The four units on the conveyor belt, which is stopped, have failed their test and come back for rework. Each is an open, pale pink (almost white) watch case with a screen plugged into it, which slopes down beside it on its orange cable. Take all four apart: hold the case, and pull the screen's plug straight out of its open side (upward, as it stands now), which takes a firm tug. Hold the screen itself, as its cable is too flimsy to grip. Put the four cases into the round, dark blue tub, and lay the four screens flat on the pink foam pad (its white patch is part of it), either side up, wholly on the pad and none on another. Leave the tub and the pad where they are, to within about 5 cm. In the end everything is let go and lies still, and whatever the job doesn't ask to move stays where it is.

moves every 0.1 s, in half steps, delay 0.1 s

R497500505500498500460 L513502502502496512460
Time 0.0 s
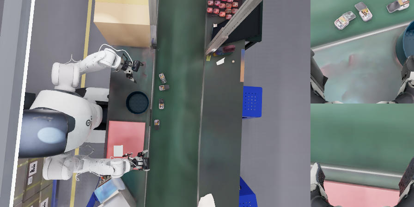C587 R489790164580560504505500400121e366782158 L472784315576558472468498405120e354771317

R495500512500496500460 L526506505505494524460
R495500516500496500460 L541500504506494527460
R493500519500496500466 L545502505505492532470
R493500519500494500479 L552498505506492534482e612476593
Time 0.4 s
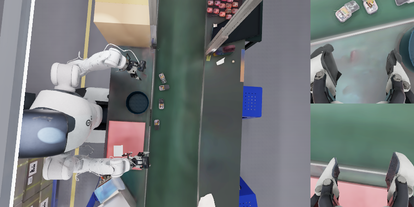C587 R488790167579560506508500400065e366782159 L478787317563575480475495403065e368770327

R492500521500494500491 L552500505506492534493e612452608
R491500524500494500500 L547504511511494536500
R491500526500492500500 L547504509509492537500
R491500526500492500500 L547504517511492536500
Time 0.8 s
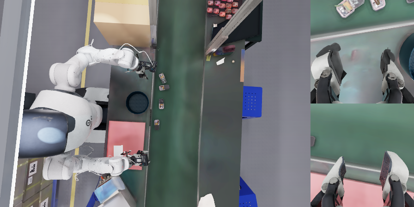C587 R487790171579560510512500401056e364782159 L487787317542590485483492402058e391758345

R489500526500492500500 L546506520511492536500
R489500526500492500500 L546504520511490536500
R489500526500492500500 L548500519510490534500
R490500528499492498500 L551498522512488534500
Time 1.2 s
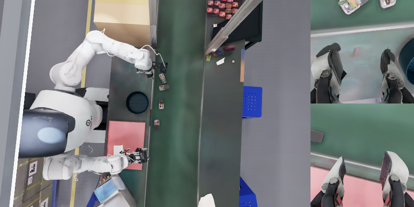C587 R485790176578561514517500402056e363782159 L495790318516598491491493401058e414736353

R490500528499492498500 L551498522512488534500
R489500526500492500500 L548500519511490536500
R491498526500492500500 L546500520512490534500
R489500526500492500500 L539502524511480522500
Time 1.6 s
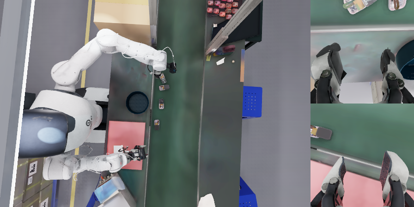C587 R483790182578560518523500403056e362782159 L503792319489599496499496400058e433719345

R487502527500492500500 L528506523510474512500
R489500526500492500500 L515512514504468501500
R490500528500492500500 L510510505504464493500
R490500528500492500500 L504510505502462491500
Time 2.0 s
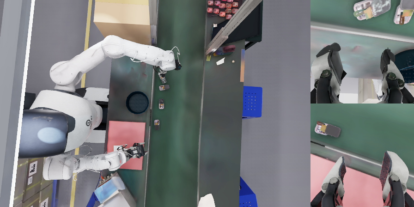C587 R481790187577560522528500404056e361781159 L507793323488599498522501403058e440714338

R489500526500492500500 L502512499500464492500e487492521
R489500526500492500500 L502514501500464492500e485492519
R489500526500492500500 L502512508503464491500
R489500526500492500500 L501514504502464491500
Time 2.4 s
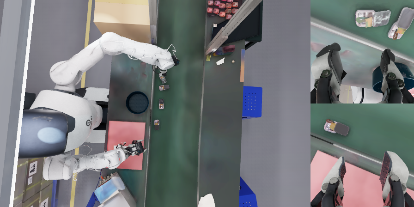C587 R479790192575560527533500406056e360781159 L509795323496600496549499413058e437714342

R489500526500492500500 L500516500500464492500
R489500526500492500500 L500518500500464492500
R489500526500492500500 L498518501500464492500
R489500526500492500500 L498518499499464490500
